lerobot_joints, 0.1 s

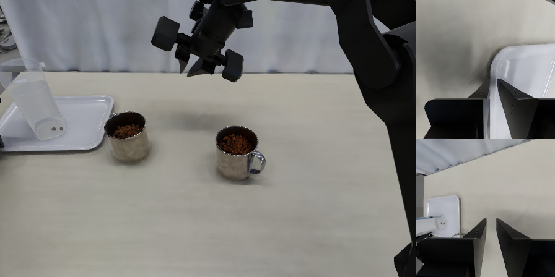R joints 31 128 115 -46 -12 40, 458 17 131, 33 44 -84, -1 -89 -46, 14. L joints 25 97 47 -16 11 -68, 333 418 18, 44 -1 -90, 90 0 44, 9. Camera -82 -20 465, 70 -2 -71, -2 -100 1
{"right_j1.pos": 31.3, "right_j2.pos": 128.3, "right_j3.pos": 115.3, "right_j4.pos": -46.0, "right_j5.pos": -11.7, "right_j6.pos": 39.7, "right_grip.pos": 16, "left_j1.pos": 24.8, "left_j2.pos": 97.1, "left_j3.pos": 46.6, "left_j4.pos": -15.8, "left_j5.pos": 11.4, "left_j6.pos": -67.5, "left_grip.pos": 10}

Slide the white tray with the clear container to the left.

{"right_j1.pos": 31.3, "right_j2.pos": 128.3, "right_j3.pos": 115.3, "right_j4.pos": -46.0, "right_j5.pos": -11.7, "right_j6.pos": 39.7, "right_grip.pos": 18, "left_j1.pos": 24.8, "left_j2.pos": 97.1, "left_j3.pos": 46.6, "left_j4.pos": -15.8, "left_j5.pos": 11.4, "left_j6.pos": -67.5, "left_grip.pos": 26}
